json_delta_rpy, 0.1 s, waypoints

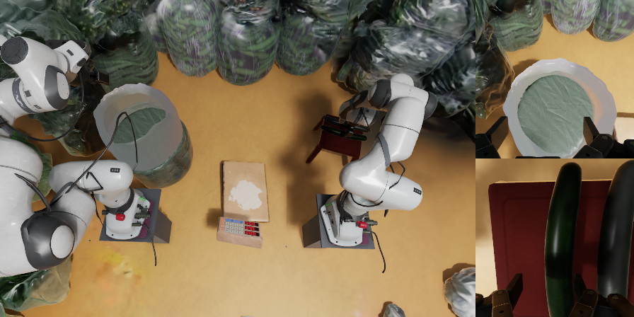R 549 -669 304, -4 1 -100, 96 -28 -4, 65. L 354 532 907, 50 -1 -87, 1 -100 2, 88. Camera -299 -1 1665, 43 0 -90, 3 -100 2

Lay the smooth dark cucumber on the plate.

{"right": {"position": {"x": 10.2, "y": -5.0, "z": -29.6}, "rotation": {"roll": -0.6, "pitch": -1.9, "yaw": 0.2}, "grip": 0.72}}
